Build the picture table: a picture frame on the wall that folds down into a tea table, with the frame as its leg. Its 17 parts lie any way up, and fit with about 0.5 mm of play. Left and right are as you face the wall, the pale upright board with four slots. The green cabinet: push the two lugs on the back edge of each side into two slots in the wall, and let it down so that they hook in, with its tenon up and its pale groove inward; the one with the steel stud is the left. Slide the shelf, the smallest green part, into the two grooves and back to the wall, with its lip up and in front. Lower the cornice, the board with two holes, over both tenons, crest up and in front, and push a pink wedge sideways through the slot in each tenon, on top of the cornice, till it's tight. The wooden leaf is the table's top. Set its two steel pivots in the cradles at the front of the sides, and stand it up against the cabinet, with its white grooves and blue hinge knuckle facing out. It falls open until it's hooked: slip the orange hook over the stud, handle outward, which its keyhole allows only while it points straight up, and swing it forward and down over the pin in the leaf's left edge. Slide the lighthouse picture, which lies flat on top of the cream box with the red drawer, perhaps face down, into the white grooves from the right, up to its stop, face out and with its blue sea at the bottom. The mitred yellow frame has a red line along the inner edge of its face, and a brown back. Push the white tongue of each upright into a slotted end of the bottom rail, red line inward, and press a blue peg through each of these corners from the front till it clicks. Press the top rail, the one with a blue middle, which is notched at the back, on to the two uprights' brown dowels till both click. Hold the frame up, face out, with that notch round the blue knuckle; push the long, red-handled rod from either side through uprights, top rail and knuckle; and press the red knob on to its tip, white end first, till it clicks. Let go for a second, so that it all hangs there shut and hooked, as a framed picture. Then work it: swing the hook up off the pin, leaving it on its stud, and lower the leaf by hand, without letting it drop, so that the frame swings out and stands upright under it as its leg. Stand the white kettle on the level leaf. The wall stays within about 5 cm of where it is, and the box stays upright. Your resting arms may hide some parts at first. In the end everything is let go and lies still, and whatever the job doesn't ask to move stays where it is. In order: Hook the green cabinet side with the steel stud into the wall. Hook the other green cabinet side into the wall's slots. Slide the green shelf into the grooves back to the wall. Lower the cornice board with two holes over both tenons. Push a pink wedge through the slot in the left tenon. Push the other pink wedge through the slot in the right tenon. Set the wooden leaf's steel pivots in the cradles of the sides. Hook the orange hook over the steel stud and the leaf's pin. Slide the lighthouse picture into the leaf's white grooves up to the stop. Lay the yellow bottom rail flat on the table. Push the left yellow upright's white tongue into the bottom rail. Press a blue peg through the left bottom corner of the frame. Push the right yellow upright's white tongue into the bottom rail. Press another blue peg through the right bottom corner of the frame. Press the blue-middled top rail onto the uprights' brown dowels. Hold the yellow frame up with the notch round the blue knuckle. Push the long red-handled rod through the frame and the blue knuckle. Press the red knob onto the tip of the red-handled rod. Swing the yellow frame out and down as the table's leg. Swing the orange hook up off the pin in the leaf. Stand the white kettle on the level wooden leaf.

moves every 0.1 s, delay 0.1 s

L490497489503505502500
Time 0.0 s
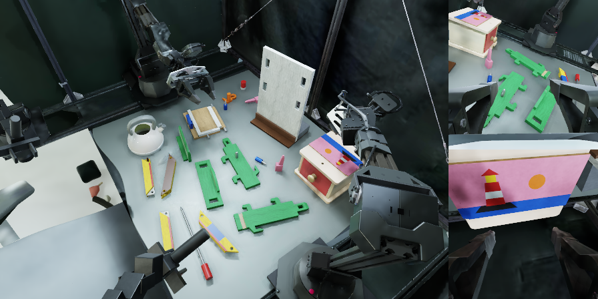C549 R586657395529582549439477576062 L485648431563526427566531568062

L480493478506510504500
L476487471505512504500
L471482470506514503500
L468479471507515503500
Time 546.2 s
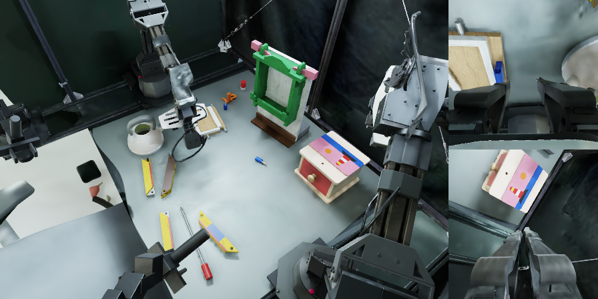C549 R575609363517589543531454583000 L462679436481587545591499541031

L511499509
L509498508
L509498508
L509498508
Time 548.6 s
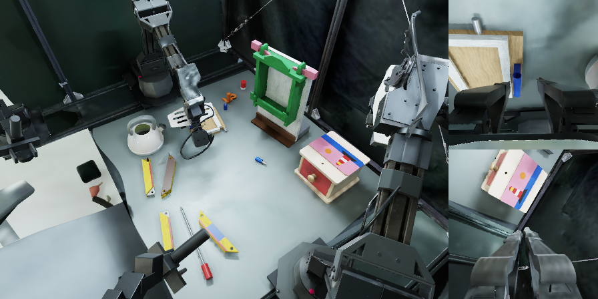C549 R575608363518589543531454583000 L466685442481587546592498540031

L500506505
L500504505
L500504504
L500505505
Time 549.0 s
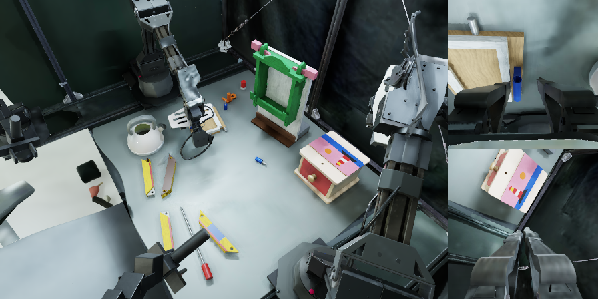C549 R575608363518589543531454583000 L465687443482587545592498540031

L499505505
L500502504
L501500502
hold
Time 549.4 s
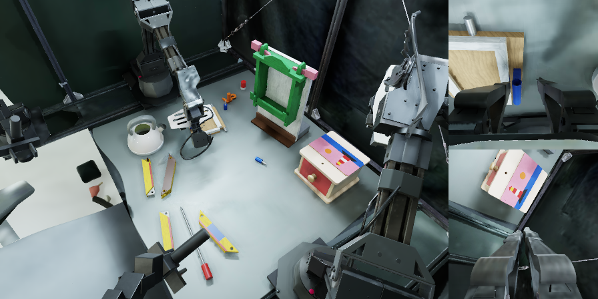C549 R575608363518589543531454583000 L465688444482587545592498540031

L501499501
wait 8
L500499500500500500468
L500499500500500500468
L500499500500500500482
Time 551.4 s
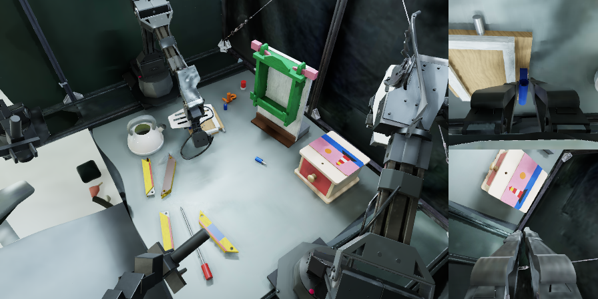C549 R575608363518589543531454583000 L465688445482587546592498540011

R495498510495485495506 L500474499
R493498514494480493500 L504467498500503498490
R492497515494479492500 L506467497500507497490
R492497515494480492505 L510478497502514496490
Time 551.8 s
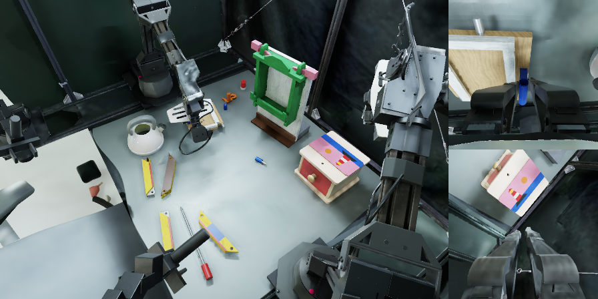C549 R573608367515590541508458590003 L466680446482586547593499538011

R492497514494480492506 L512487495504520495490
R492497514494479493505 L514492493504523494490
R492497514495479493500 L514493492505524495490
R491497514495480493500 L514494491506524495490
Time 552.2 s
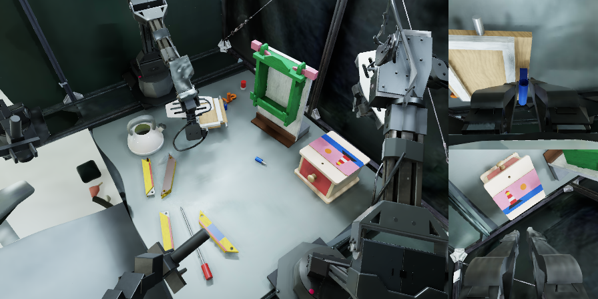C549 R570608373513592537480466592007 L470676445498585553599494513011

R490497514495479492500 L515494490507523495490
R489497514496479492506 L515494489507523494490
R489498513496479493506 L514493487507523494490
R489497513496480493505 L514491485507523494490
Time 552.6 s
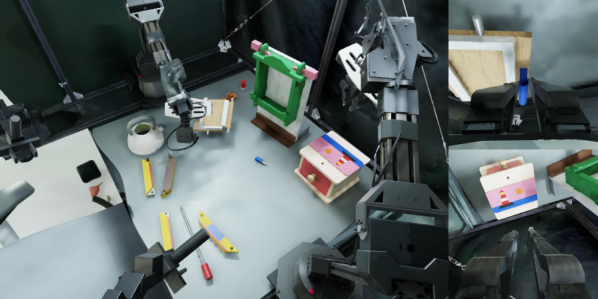C549 R566608378512593534453475585012 L474674443517580558598489485011

R488497513496480493500 L514491483508523494490
R488498513496479493500 L513490482509523494490
R487499512496479493500 L512489480509523494490
R487498512496479493505 L511488478509523493490
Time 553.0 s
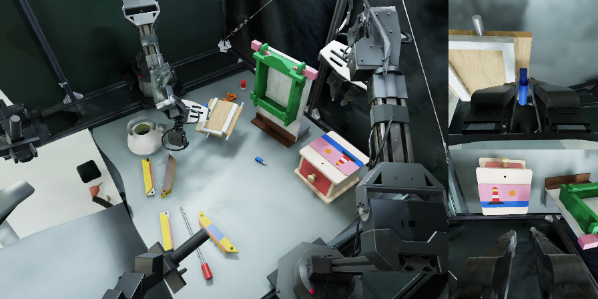C549 R562609383511595531430485570014 L478671439537573558590488458011

R485498512496479493505 L510486476509523493490
R485498512496479494505 L508485475509522493490
R485498512497479494500 L507485474509522492490
R485498511497479494500 L507484472510522492490
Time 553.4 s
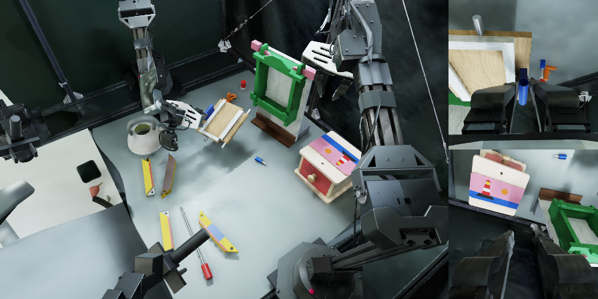C549 R557610388511596527413496549020 L481666432555564554575490435011

R483499511497479494500 L506483471510522491490
R483499511497479494500 L504482469510521491490
R482499510497479494500 L502480468510521491490
R482499509497479494506 L500479467510521490490
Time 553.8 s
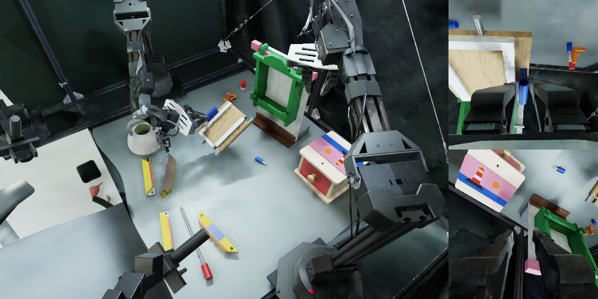C549 R550611393511596525403505523020 L483661424572552545555495417011

R481499509497479494506 L498479466511521489490
R481500509497480494506 L497478465511521489490
R481499509497479494500 L497478464511520489490
R481500508497479494500 L500478464510520488490
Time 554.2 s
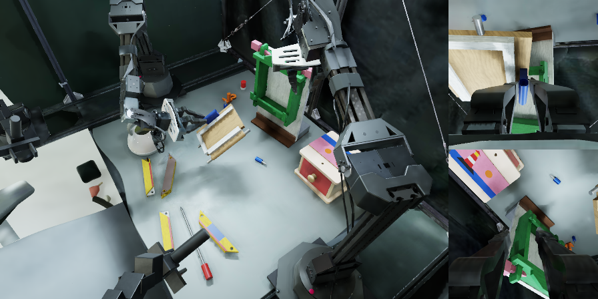C549 R543613397512597522401514495028 L483655414586539533534504406011

R480499507497479494500 L502479464510519488490
R481499506498482495500 L517488476507514491490
R483498504498484496500 L529497487503509494490
R486497503499486497500 L538503496501505496490
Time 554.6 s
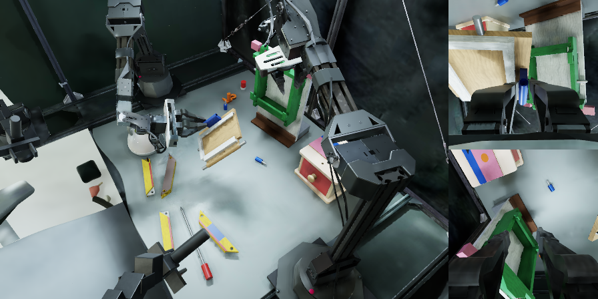C549 R537615400514597520407520470028 L487651406594528520517511402011

R484498504498484496506 L529504501502502497490
R481498504498481496506 L514501499501502497490
R478500504497479495500 L501500495501503497490
R477500504497479495500 L498499494500502498490
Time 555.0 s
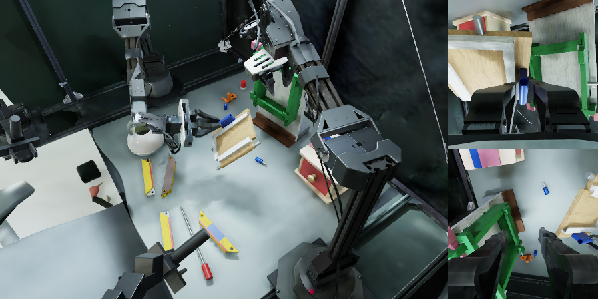C549 R530617402515597518418523448034 L495652408594527520518512402011

R476500503497479495500 L498499495
R476500501497479495500 L498499495
R476500501497479495500 L498499495
R476501501497480496500 L498498495
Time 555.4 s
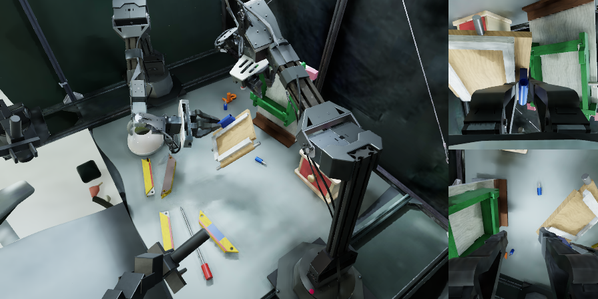C549 R521620404518597517437524426034 L495652408594527520518512402011

R475500500497480496500 L498498495
R475500499497479495500 L498499495
R474500498497479495500 L498499495
R474500497497479496500 L498498496
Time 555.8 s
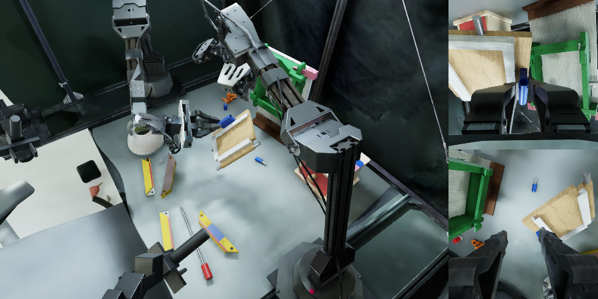C549 R512624405521597516461523411034 L495652408595526520517513402011

R476500496497481496500 L499499498
R480499496498484497500 L499498498
R484498496498486498500 L499498498
R492494497500492499500 L499498498
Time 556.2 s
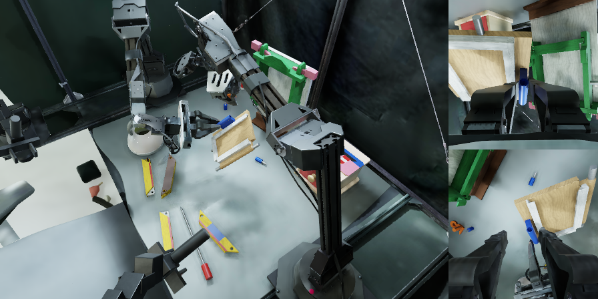C549 R504627405523596515484519403034 L494652407595526519517513402011

R494493497500494500500 L499499498
R495492497500494500500
R493494495500494500500 L499498498
R493493496500494500500 L499498498
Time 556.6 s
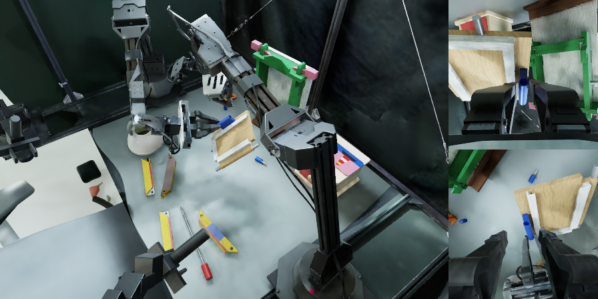C549 R501628405523596515492517402034 L494652407595526519517513402011

R494493496500494500500 L499498498
R494494497500494500500 L499498498
R495492496501495500500 L500498498
R498490496 L500498499
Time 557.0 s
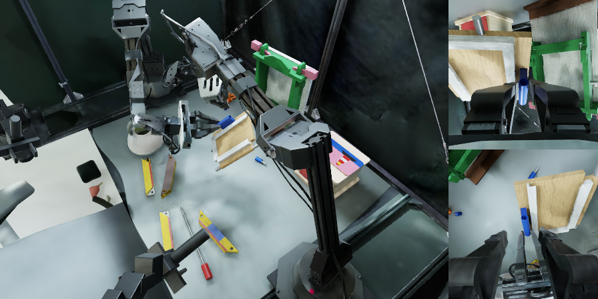C549 R498629404524596515499515401034 L494652407595526519516512402011

R500489497 L500499498
R502490497 L500499499
R502490497
R502490497
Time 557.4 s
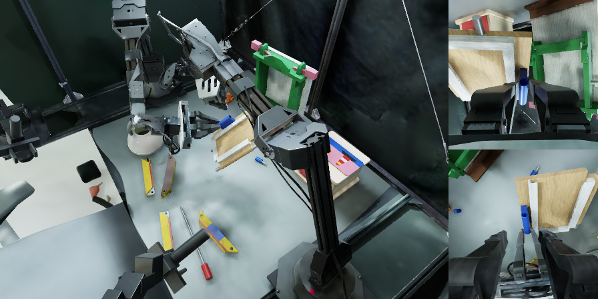C549 R498629404524596515501515401034 L494652407595526519516512402011

R502489496
R503489497
R502489497
R503489497
R502489497
R502489497
R502489497
R502490497
R503490497
R502489497
R503490497
R503490497
R498492497501497501500
R495493496500495500500
R493494496500494500500
R492496496499494499500
R493497497499494499500
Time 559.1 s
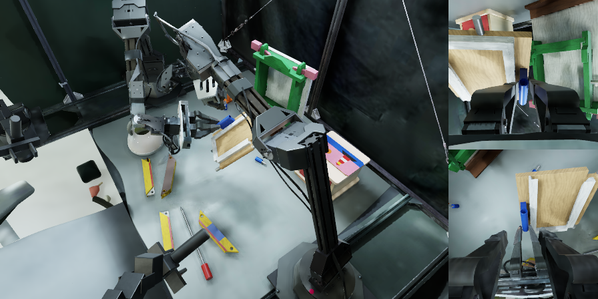C549 R495629404525596515508514401034 L494652407595526519516512402011

R494497497500494499500
R494497497500495500500
R497496497500497501500
R499495498
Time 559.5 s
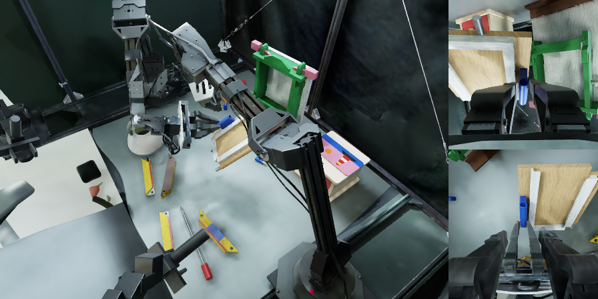C549 R493630403526595515514512402034 L494652407595526519516512402011

R501494499
R501494499
R502494499
R501494498
R502493498
R502494498
R501494498
R501494498
R501493498
R502494499
R501494498
R504501499
R507505500502500501500
R509508500
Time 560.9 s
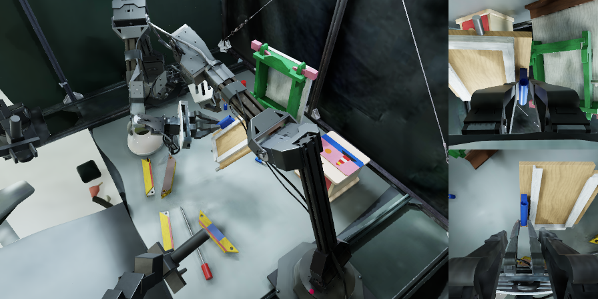C549 R493634404526595515515512402034 L494652407595526519516512402011

R511502499503501501500
R511499499503502501500
R511498499502502502500
R511498499502502502500
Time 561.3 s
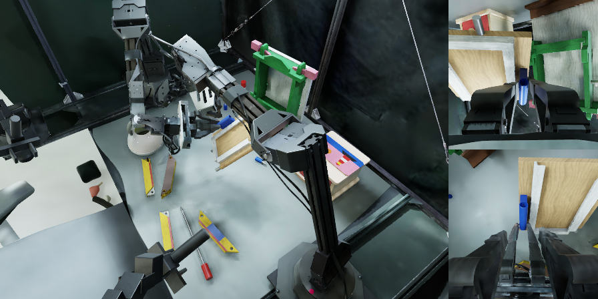C549 R494637404526595517516513402034 L494652407595526519516512402011

R511497500502502502500
R511497500502502501500
R510495499502502501500
R509492499502502502500
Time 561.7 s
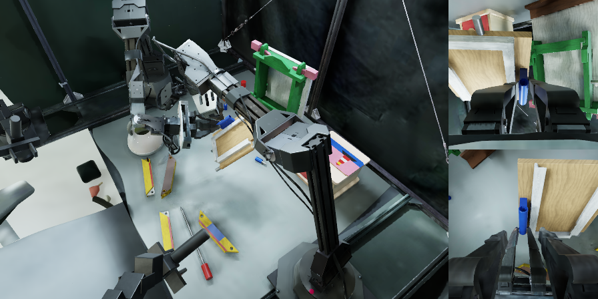C549 R495640404526595517516513402034 L494652407595526519516512402011

R508491498502502502500
R508490499502503502500
R507490498502502501500
R507490499
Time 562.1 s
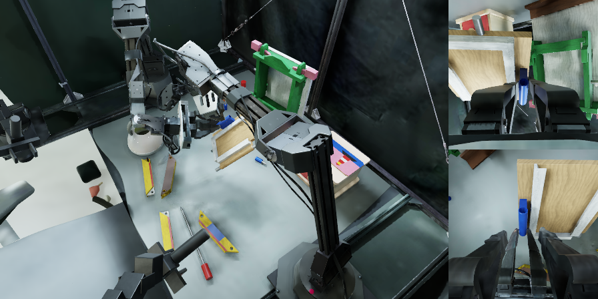C549 R495640404526595518516514402034 L494652407595526519516512402011

R507490498
R506490498
R507490498
R506490497
R506490498
R506490498
R506490498
R506491498
R512491499500502503500
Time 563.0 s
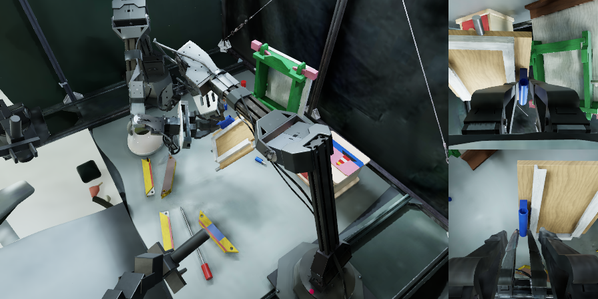C549 R495639404526595518516514402034 L494652407595526519516512402011

R515494500499501504500
R517495502499501505500
R515495502500501504500
R509495500500501503500
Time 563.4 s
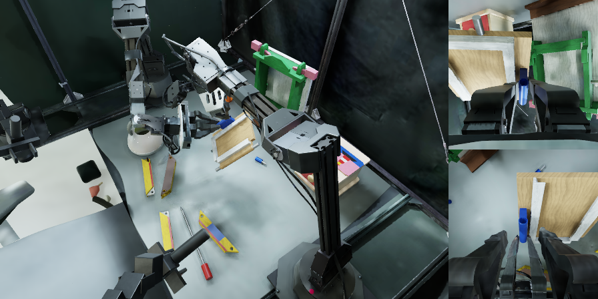C549 R499639405523596517514514402034 L494652407595526519516512402011

R505495499
R504496498
R503495498
R501496499501500500500
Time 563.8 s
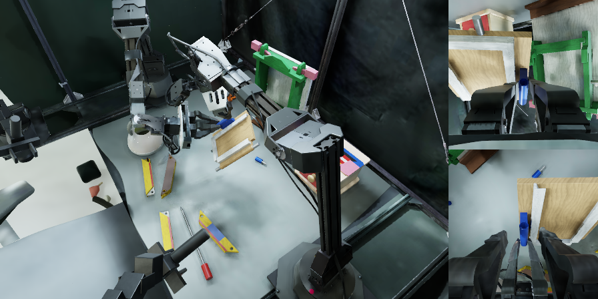C549 R500639405522596516514514402034 L494652407595526519516512402011

R498496498
R496498498501500498500
R493498498
R493499498
R495498499
R498498500
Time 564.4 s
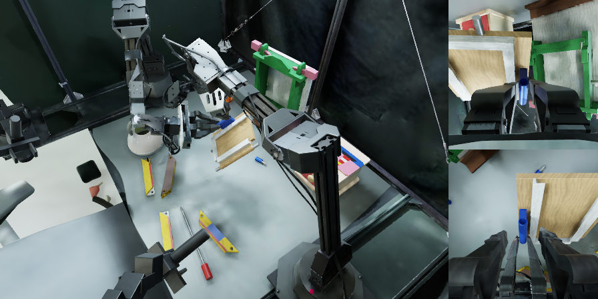C549 R498639405524596517515514402034 L494652407595526519516512402011

R498498500
R498498500
R499497500
R499498499
R499497500
R499497500
R499498500
R499497500
hold
R499499500
R499498499
R499498500
R500504500
R501509501
R502508501
R504509501
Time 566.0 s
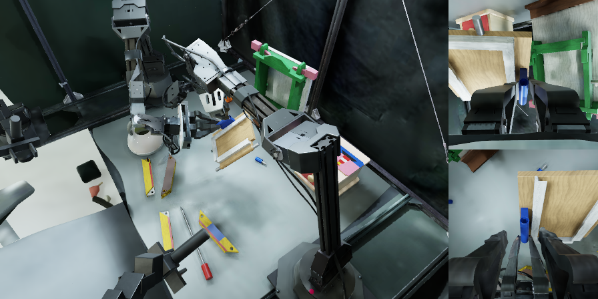C549 R498641405523596518514515402034 L494652407595526519516512402011

R504509500
R506510501
R507510501
R506509500
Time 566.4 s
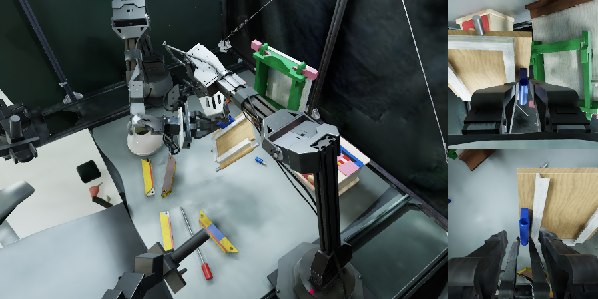C549 R498644406523596518515514402034 L494652407595526519516512402011

R507508501
R507505501
R507502500
R506500500
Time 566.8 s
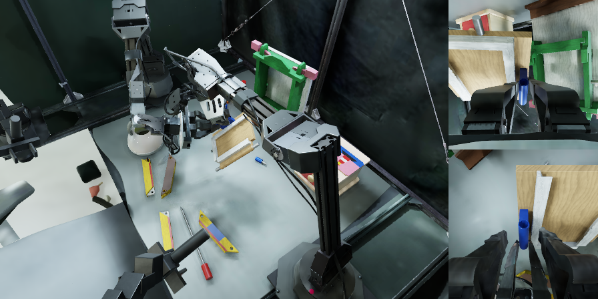C549 R498646406523596518515514402034 L494652407595526519516512402011

R506500500
R506499500
R506499500
R506499500
R506498500
R505499499
R505499499
R506498500
R506499500
R506499500
R505499499
R506499500
R508498500
R509498500501501499500
R509497500
R507496499
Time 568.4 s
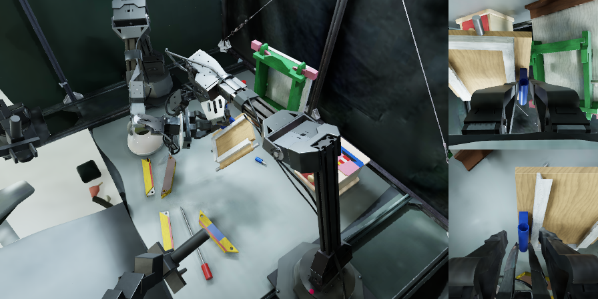C549 R499647406524595518515514402034 L494652407595526519516512402011

R506496499
R506497499
R503497499
R500498499
R500498499
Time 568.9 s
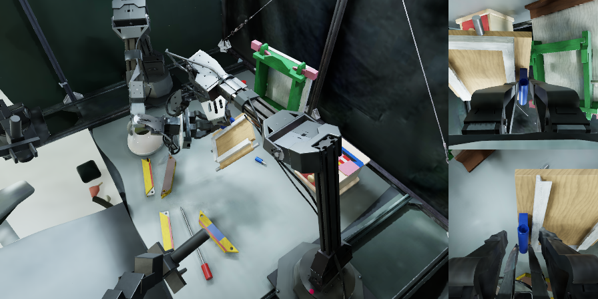C549 R499647406524595518515515402034 L494652407595526519516512402011

R502498500
R502497500
R502497500
R502497500
R502497500
R502498500
R502498500
R502498500
R502498500
R502498500
R502498499
R502498500
R502498500
R503497499499500501500
R504496499
R504495500
R503495500
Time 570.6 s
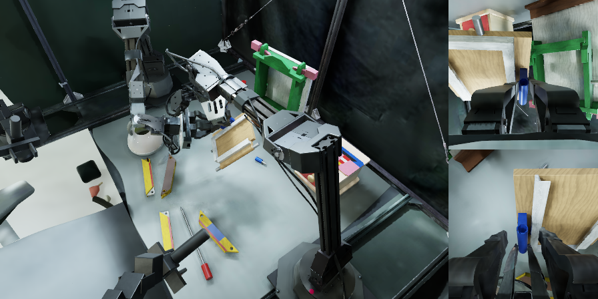C549 R499647406524595517515514402034 L494652407595526519516512402011

R503495501
R502496500
R502496501
R501497501
R501497501
R501497500
R501497500
R501497500
R502497501
R502497501
R501497500
R501497500
R502497501
R502497501
R502497501
R501497500
R501497500
R501497500
R502497500501500501466
R502497501501500501466
R502497500500500500480
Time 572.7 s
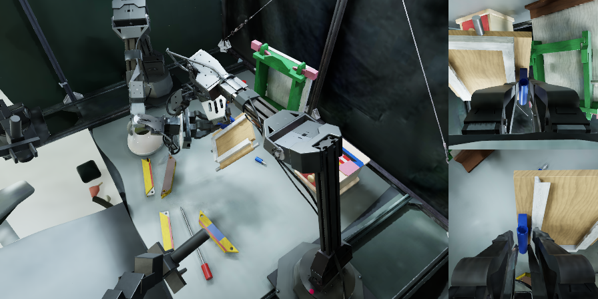C549 R499646406524596518515515402012 L494652407595526519516512402011

R502498499500500500489
R502497500500500500489
R502498500500500500489
R501497500
R502498500
R502498500
R502497500
R502499500
R502499500
R502497500
R502498500
R502498500
R502497500
R502498500
R502498500
R502497500
R502499500
R502497500
R502498500
R502498500
R501497500
R502498500
R502498500
R502498500
R502498500 L500500500500500500524
R502497500 L499500500501500500524
R502497500 L499500500501500500518
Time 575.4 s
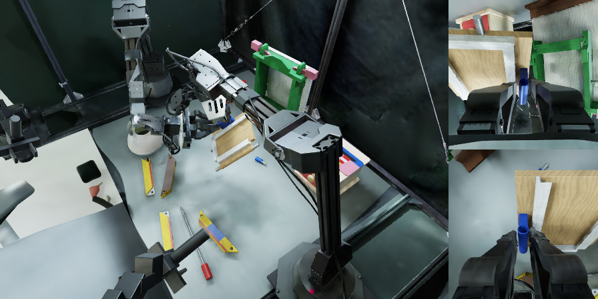C549 R499646406524596518515514402012 L494652407595525519517512402031

R502497500
R502498501
R502499500
R501498500
R501497500
R501498500
hold
R501498500
R501497500
R501498500
R501498500 L490503497500501500500
R501498501 L480506496
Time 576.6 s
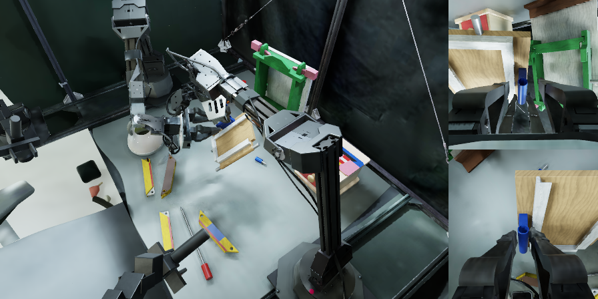C549 R500646406524596518515514402012 L494652407595525519517512402033

R502498501 L473507494500502500500
R502498501 L473509495
R501498500 L482509498
L486508500
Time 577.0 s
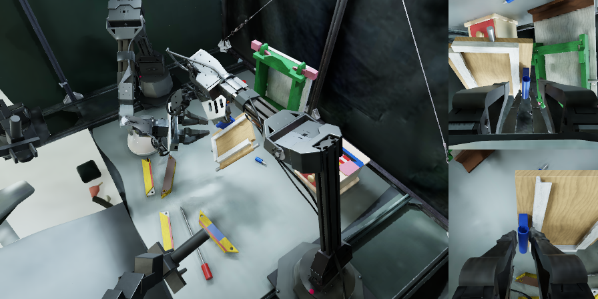C549 R500646406524596518515514402012 L485653404595526516514512402033

R501498500 L488507500500500499500
R501498500 L487508500
L488507500
R501498500 L491506501
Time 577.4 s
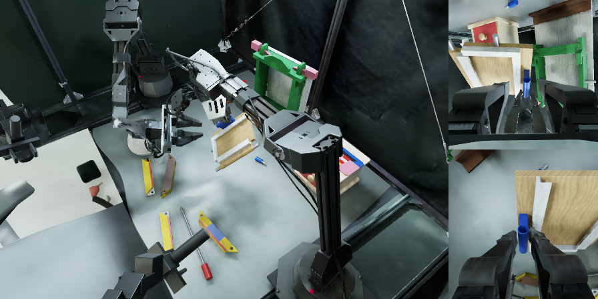C549 R500646406524596518514514402012 L480654404595526516513511402033

L496505501
L499505501
L504504503
L506504504500498500500
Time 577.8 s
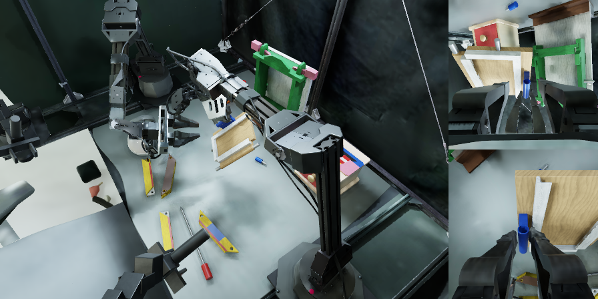C549 R500646406524596518514515402012 L479655404595525516513512402033

L509504506
L509503506500497500500
L509503506500497500500
L507503505
L505503504
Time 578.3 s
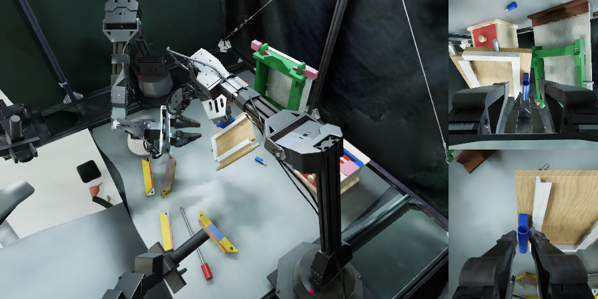C549 R500646406524596518514515402012 L480655404595526517514512402033

L505503504
L505503504
L504503504
L504503504
L505503504
L505503504
L505503504
L503503503
L502503502
L500501501
